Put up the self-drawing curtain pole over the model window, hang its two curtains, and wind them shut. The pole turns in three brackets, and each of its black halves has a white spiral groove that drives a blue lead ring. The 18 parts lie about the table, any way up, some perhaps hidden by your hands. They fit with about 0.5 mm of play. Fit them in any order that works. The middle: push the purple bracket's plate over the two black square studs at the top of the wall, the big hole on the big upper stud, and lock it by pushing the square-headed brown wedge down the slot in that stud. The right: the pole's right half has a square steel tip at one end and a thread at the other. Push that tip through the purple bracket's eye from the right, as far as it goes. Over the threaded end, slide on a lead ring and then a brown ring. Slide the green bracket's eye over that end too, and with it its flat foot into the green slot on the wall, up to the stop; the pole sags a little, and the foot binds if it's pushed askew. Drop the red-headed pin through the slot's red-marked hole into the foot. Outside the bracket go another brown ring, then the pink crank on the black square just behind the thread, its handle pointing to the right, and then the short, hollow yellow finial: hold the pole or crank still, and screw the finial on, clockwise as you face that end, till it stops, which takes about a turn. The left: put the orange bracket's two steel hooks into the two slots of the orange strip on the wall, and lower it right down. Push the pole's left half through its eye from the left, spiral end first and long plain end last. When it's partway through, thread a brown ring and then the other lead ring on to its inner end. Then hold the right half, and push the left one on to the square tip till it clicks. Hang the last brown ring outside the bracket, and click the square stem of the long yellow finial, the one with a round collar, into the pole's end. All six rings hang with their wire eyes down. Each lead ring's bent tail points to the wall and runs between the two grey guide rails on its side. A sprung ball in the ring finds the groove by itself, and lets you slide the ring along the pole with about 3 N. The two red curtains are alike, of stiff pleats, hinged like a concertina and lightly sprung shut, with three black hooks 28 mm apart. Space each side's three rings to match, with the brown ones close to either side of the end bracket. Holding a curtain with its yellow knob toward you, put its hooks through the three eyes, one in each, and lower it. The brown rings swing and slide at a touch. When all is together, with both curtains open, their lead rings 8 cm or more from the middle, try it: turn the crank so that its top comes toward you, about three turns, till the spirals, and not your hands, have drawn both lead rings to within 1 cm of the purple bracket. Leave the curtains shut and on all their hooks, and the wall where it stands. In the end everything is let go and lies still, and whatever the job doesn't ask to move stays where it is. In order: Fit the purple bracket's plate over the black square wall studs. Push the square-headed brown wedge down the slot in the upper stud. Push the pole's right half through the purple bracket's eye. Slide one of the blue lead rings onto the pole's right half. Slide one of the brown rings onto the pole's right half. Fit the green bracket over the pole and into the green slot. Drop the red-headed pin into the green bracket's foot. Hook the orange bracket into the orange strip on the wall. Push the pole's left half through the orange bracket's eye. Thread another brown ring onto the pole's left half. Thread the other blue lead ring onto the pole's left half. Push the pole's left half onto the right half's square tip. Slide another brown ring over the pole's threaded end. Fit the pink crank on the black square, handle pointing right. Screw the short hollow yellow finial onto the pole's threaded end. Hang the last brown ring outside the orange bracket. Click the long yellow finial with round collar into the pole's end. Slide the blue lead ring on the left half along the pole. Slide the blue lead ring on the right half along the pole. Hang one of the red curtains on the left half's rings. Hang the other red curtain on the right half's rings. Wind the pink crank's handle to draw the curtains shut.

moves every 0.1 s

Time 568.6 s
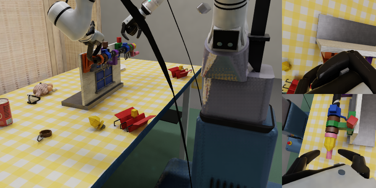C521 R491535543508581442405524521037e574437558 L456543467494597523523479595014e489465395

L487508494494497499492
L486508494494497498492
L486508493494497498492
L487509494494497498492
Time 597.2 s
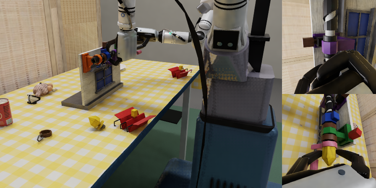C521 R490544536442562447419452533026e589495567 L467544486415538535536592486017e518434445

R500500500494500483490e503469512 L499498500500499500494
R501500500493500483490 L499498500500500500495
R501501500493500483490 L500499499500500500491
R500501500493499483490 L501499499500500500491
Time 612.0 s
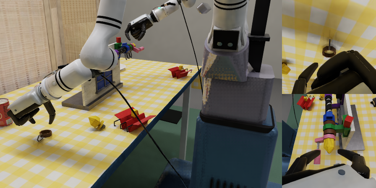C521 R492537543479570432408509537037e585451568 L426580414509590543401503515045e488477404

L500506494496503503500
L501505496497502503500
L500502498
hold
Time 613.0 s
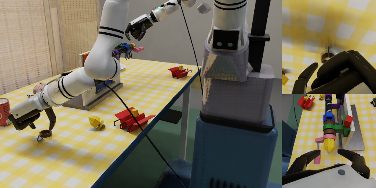C521 R492537543479570432408509537037e585451568 L426585414507591540401500517045e489482403

L504520507
L503515506
L503512505
L501507503500499500490
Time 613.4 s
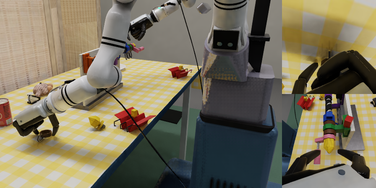C521 R492537543479570432408509537037e585451568 L426590416507591540401500517044e490488404

L502505501500499500490
L501502501500500500461
L500501501500500500464
L500500501500500500473
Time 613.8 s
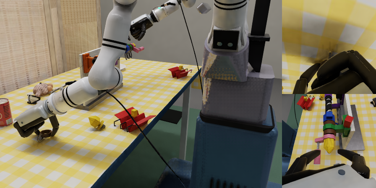C521 R492537543479570432408509537037e585451568 L427591416506591540401500516033e491488404

L501500501500500500473
L501501501500500499473
L500497501
L500493501
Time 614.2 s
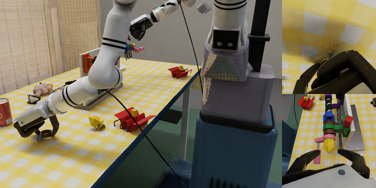C521 R492537543479570432408509537037e585451569 L427590416507592540401501516033e490487404

L500485501
L500479502
L498475501e496476494
L498474501e497475493
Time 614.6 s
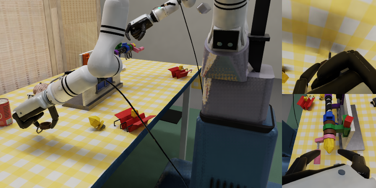C521 R492537543479570432408509537037e585451569 L427582416507592539401501516033e489480404

L498483501
L499494501
L501500502
L501500502
L501500502
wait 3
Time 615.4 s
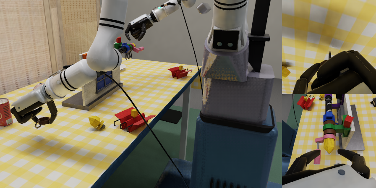C521 R492537543479570432408509537037e585451569 L427580416507591540401501516033e489476403

hold
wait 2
L505497507508501499490
L509494514516501498490
L510492513517501498490
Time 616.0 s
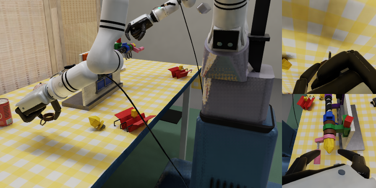C521 R492537543479570432408509537037e585451569 L430578421510584553402501517033e489477399

L509491514517501498490
L509490514517501497490
L510490513517501497490
L510489512517502497490
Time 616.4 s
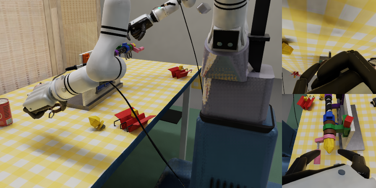C521 R492537543479570432408509537037e585451569 L434573427515566573402501519033e490480392

L511490513517502496490e507510481
L512490513517502496490
L511489513517501496490
L511488512517501496490
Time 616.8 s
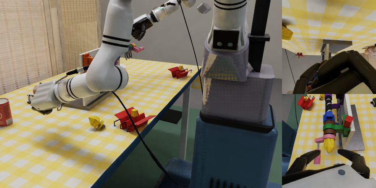C521 R492537543479570432408509537037e585451569 L438568433520544587402502521033e493484386

L512488513517502496490
L513488512516502496490
L513488513517502495490
L513487513517502495490
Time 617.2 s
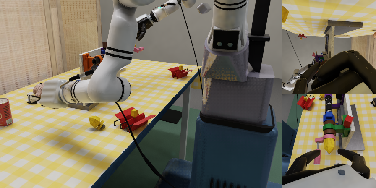C521 R492537543479570432408509537037e585451569 L443562439525519595403503525033e495490384

L513487513517502496490
L513486512517502495490
L514487512517503495490
L514486512517503495490
